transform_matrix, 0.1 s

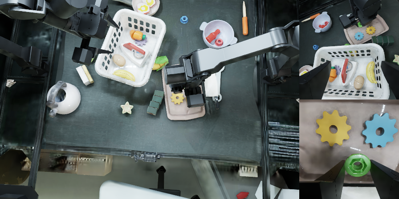R -58 -129 46, 0 0 -100, 98 17 0, 29. L 5 130 288, 1 -68 -73, -94 25 -24, 69. Camera -294 13 896, 20 1 -98, 3 -100 0
right matrix: -0.175 0.985 -0.001 -0.058 0.985 0.175 -0.003 -0.129 -0.003 -0.001 -1.000 0.046; gripper: 0.029
left matrix: -0.349 -0.937 0.010 0.005 -0.691 0.250 -0.678 0.130 0.633 -0.244 -0.735 0.288; gripper: 0.069

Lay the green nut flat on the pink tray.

right matrix: -0.176 0.984 -0.001 -0.058 0.984 0.176 -0.005 -0.131 -0.005 -0.002 -1.000 0.041; gripper: 0.008
left matrix: -0.349 -0.937 0.010 0.005 -0.692 0.250 -0.677 0.130 0.632 -0.243 -0.736 0.288
